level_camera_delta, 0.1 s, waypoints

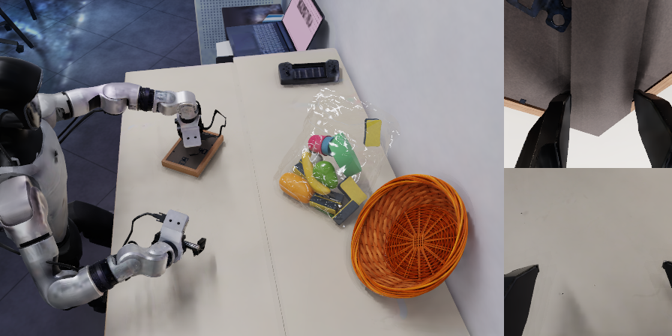R -165 925 627, 27 58 77, 94 2 -34, 83. L -192 939 1001, -5 97 25, -99 0 -17, 42. Camera 979, 0 73 68, 100 1 0

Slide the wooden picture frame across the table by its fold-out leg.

L500500490500500501458
